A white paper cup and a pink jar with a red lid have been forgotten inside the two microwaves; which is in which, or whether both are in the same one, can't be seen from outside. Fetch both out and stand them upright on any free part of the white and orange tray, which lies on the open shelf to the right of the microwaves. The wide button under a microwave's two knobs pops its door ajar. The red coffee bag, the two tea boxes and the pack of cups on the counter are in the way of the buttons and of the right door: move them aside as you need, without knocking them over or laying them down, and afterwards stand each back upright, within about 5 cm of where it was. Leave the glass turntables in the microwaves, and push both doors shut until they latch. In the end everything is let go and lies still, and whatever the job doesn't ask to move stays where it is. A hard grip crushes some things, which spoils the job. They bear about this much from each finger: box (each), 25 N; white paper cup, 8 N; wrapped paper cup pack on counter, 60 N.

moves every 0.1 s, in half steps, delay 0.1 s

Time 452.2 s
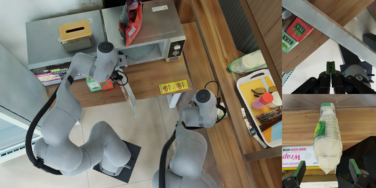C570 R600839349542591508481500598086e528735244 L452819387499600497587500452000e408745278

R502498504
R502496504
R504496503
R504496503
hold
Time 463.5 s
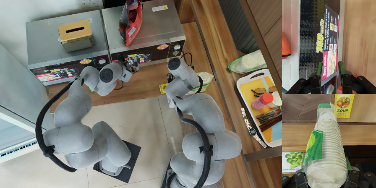C570 R572844397545589510477501597064e560734284 L468833420522578558526553419032e417738288

R433518608498504510490e549560610 L451520421492512484500
R435520607497504508490 L455518424492512484500
R436524604499504507490 L457518428492514484500
R436528604499504507490 L460518430494514483500e414620400
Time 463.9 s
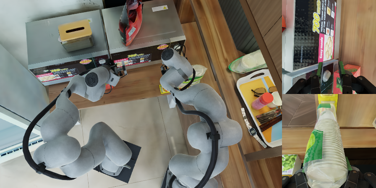C570 R563844410544589510478500597064e566741296 L453834414525578557527550418032e406748276

R438532603497504508490 L462518434494516483500
R439538600496506506490 L466520437495516482500
R440544598496506506490 L468518440496516484500
R447560585498506505490 L467520447498516483500
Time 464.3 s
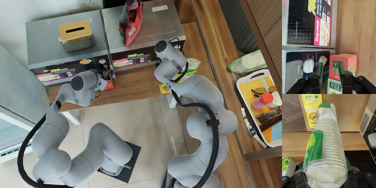C570 R555845422543590510478499598064e566749307 L439837408528579555527548417032e398760263

R454572573498506505490 L467520452498516483500
R468576552497506504490 L463522458496516484500
R480574537496506504490 L463522463496518484500
R490560525497504504490 L463524467497518486500e469598462
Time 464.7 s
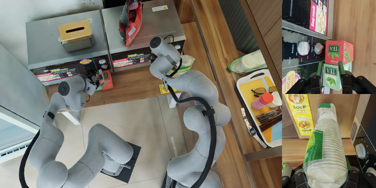C570 R549852430542590510479499598064e565757317 L425840403533578554528547416032e396771253

R496544518 L463526472499518485500e471594470
R496530513 L465532475498520483500
R493522513 L467536479498520483500
R492518511 L470542484500520482500
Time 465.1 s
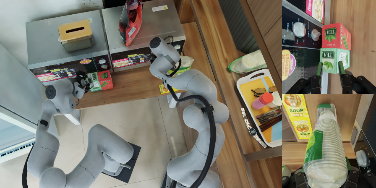C570 R549856431542590508480500598064e565760320 L412843399537577552526545415032e395780248

R492518511 L470546490500522482500
R492518511 L476554497500522482500
R492520511 L480560505500524482500
R494518510 L492568515499524480500
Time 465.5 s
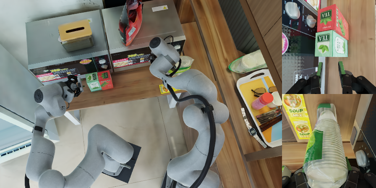C570 R549857431542590508480500598064e565761320 L399850395541575551525544414032e392787247

R496514509 L499574525501526479500
R497514504 L510582533500526478500
R498514501 L517586538500526478500
R497514499 L528588542500526478500
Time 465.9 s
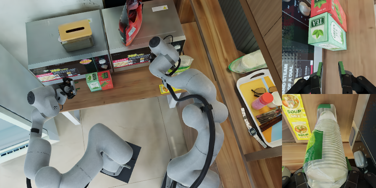C570 R548857433542590509481500598064e565762321 L390861396548573549522544413032e387794250

R497514499 L538582544500524478500
R497514499 L545566540499522480500e456550565
R497514499 L551556535500520482500e463538559
R497514499 L553548529499518485500
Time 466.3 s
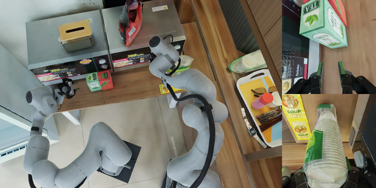C570 R548857433542590508481500598064e564762321 L387872400555570547520543412032e382801257

R496514497 L553542525497518486500
R496514497 L552536523498516487500
R496514497 L554532522498516487500
R496514497 L556528519498514487500e481510539
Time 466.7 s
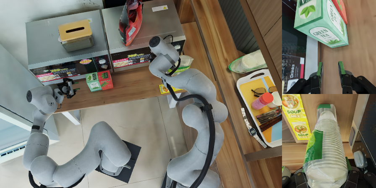C570 R548857433542590508481500598064e564762321 L386877402557568545519543412032e379803261

R498514496 L558526518498514487500e481508539
R498514496 L558526518498514487500
R498514496 L556528517497514490500
R498514496 L556526517497514490500
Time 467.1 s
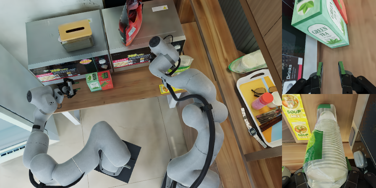C570 R548857433542590508481500598064e564762321 L387879403560566545519543412032e378804263

R498514496 L555522515498514492500
R498514496 L556516514498512492500e487500531
R498514496 L558512513498512492500e489500528
R498514496 L557512511498512492500
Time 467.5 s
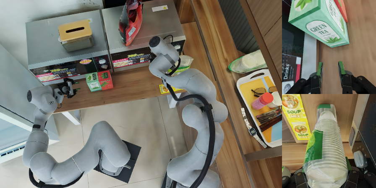C570 R548857433542590508481500598064e564762321 L386881404561566544518543411032e377804265

R498514496 L555512511496512493500
R498514496 L555512511496512493500
R498514496 L549512509497510495500
R498514496 L536508504496508497500
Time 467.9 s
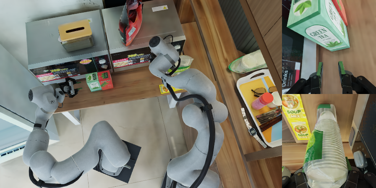C570 R548857433542590508481500598064e564762321 L390882405563565543517542411032e377804266

R498514496 L517502498
R498514496 L504498494
R498514496 L497498490
R498514496 L495498491
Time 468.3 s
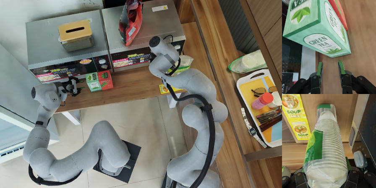C570 R548857433542590508481500598064e564762321 L394882407565564540515542410032e376804269

R498514496 L495498491
R498514496 L498498492
R498514496 L500498496
R498514496 L502496499
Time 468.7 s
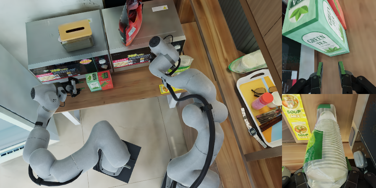C570 R548857433542590508481500598064e564762321 L393883406565565540515541410032e376804269

R498514496 L504496500
R498514496 L504496500
R498514496 L503496501
R498514496 L501496502
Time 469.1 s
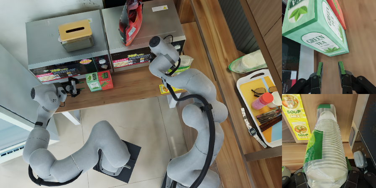C570 R548857433542590508481500598064e564762321 L393883405565565540515541410032e376804268

R498514496
R498514496
R498514496
R498514496
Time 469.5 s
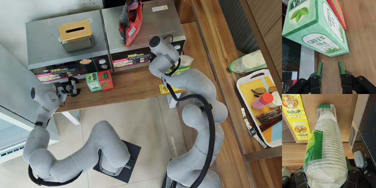C570 R548857433542590508481500598064e564762321 L393882405565565540515541410032e376804268

R498514496
R498514496498500501522 L507506501
R498514496498500501522 L513512503
R498514496498500501522 L526524507502498499500
R499508498498500501515 L537536511
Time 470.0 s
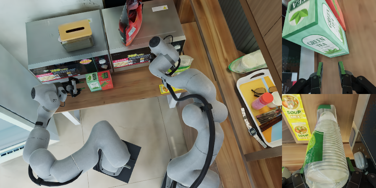C570 R548858433542591508481500598074e565762321 L394882405565564540514541410032e376804268

R498496501500500500507 L546538515
R500482504 L548536520e494502519
R499478503 L551528526504496504500e493498521
R500480500 L551522526503498505500
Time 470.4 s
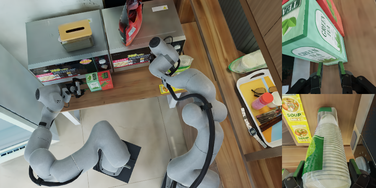C570 R548860433541591507482501598086e565764322 L401885405567563540515541410032e376804269

R497468495 L550518524501498506500
R495456491 L551518521499498507500
R489430488 L556516521499496507500
R482412482 L563516522498496505500
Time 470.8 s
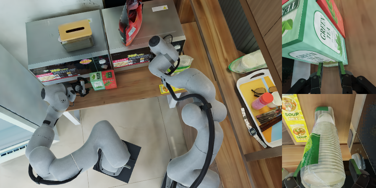C570 R547857435541591509482499598086e564763322 L409886407567562540515542411032e375804270

R478398473 L574516523498496505500
R475392468 L584516525498496505500
R481418471495498503500 L565514523498496505500
R492424457493502504500 L567514522498496505500
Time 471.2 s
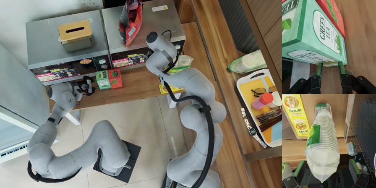C570 R544844434542590510482497598085e562759319 L419886409567562540515542410032e375803273

R500426442493506504500 L568512524501496506500
R503442445491504505500 L556512521501496506500
R512444427492510506500 L567512522500496504500
R521450409493514508500 L575510525500496504500
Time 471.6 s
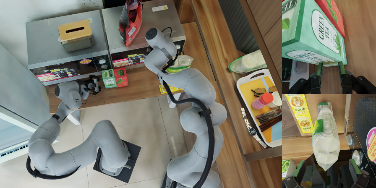C570 R543834431541591509485496599085e561755315 L429886411567563540514542410032e374801278

R522466415493512508500 L560510521500496504500
R527470403495518507500 L569510521500496504500
R529476393495522507500 L574510523501496506500
R530478382496524509500 L587508526501496506500
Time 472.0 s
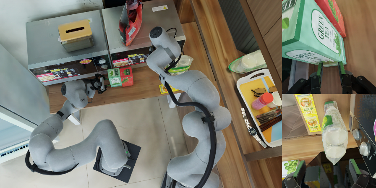C570 R545828424537593505493497600085e562749309 L438886413567563540515541410032e373800284

R534478376497524508500e485424386 L598508526
R535478375500522509500e473424375 L601506527
R537480374499520507500 L601506527e507468611
R541482372501520506500 L598506526e514464616
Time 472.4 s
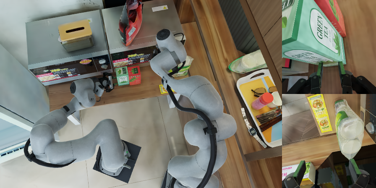C570 R548824411532595500504499600085e562741298 L452887416566563540515541410032e372796295

R543484373500518504500 L598506525
R543486373500516504500 L598504525
R546488374500514504500 L597504523
R546488374500512504500 L587502521
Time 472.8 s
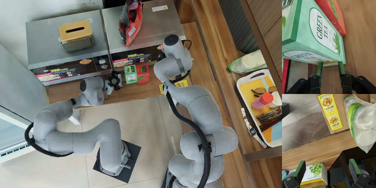C570 R552820398527596497515499599085e556734283 L466887419566564540515541410032e375792311

R549490375500512504500 L577502519
R550490376502512504500 L557500516
R548492377502512504500 L544502516
R547494380502510504500 L525498514
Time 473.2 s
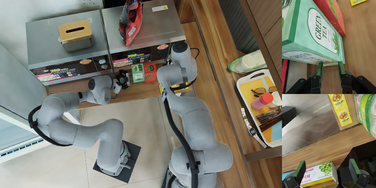C570 R557817384523597495522500598085e547731268 L477887420565564539514541410032e381785325

R545494381502510504500 L513496512
R541496381502508504500 L494482505
R538496380500508504500 L477466498
R530500386500508504500e450520400 L465442493500494496500
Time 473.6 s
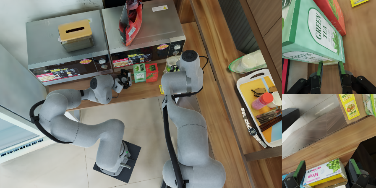C570 R563813371520598495528499596085e539731255 L478887421564566540513542410032e383782327

R524502392498506505500 L459424485496494493500
R518506406496506506500 L461422481496494493500
R510508423496504506500 L470414484495492489500
R506512436496502504500 L480408488494490488500
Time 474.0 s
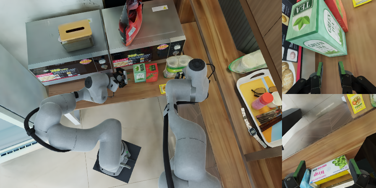C570 R568811360519598496532498595085e535733245 L471878420563567541515541410032e380780315

R502514445496500504500 L487400493493488486500
R499516453496500504500 L496420497495490487500
R496516462496500504500 L496418502494490488500
R496518466496500504500 L496412502494488488500
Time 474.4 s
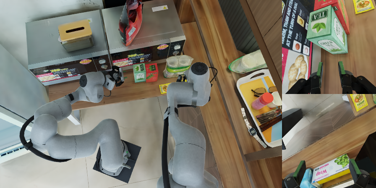C570 R569810356518598496533497594085e533734241 L466866418562566541521537409032e379777302

R495518471494498505500 L494398505492486488500
R495518471494498505500 L495414507495488489500
R495518473494498505500 L492412506494486492500
R497514477 L493410508494484492500
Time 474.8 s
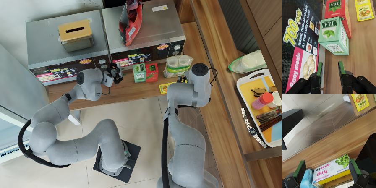C570 R569811355517598496533499595085e532735240 L465855418562567542527532409032e380775294

R498508483 L492396511492482493500
R500502491 L494416510495486494500
R503500496 L492414511494484496500
L490410512494482496500
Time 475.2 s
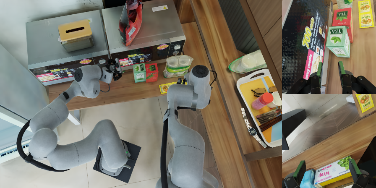C570 R568812352516599494532501595085e532735239 L464843418560567543533528410032e382771288

R504500503 L489398514493480499500
R504500503 L488416515496482500500
R504500503 L486414521495480503528
L485410523493478504528
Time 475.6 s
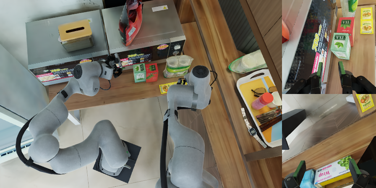C570 R568812352516599494532500595085e531735239 L464832418557569545539525412034e385768283

L485396528493476504525
R497500504 L484412526495480503515
R497500504 L485410528495480503506
R497500504 L486406530493478504500
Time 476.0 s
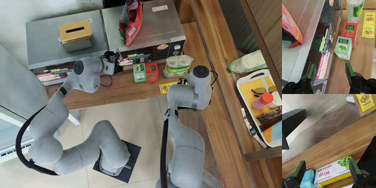C570 R569812352516599494532500595085e531735239 L464821419552572547546522414060e389763281

R497500504 L487392531493474504500
L486406530496478504500
L486404530496476506500
L487400531496474504500
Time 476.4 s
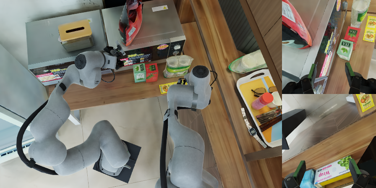C570 R568812352516599494532501595085e531735239 L465810421546575548553520418060e393758280

L488388533494472505500
L484404530496476504500
L485400532496476506500
L488396533496474506500
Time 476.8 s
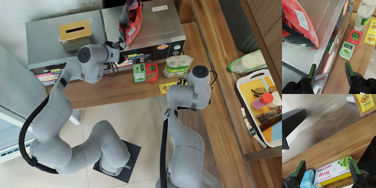C570 R569812352516599494532501595085e531735239 L466799423539578549560519422060e398752281

L489382535496470506500
L487398531498474505500e551460508
L488394533498474505500e557456511
L488392533496472506500
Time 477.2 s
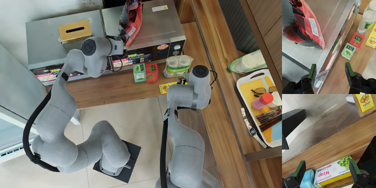C570 R568812352516599494532500595085e531735239 L467788425531581550567518428060e405747282

L489380535495468507500
L488394533498472505500
L489390537498470505500
L489386537498468505500
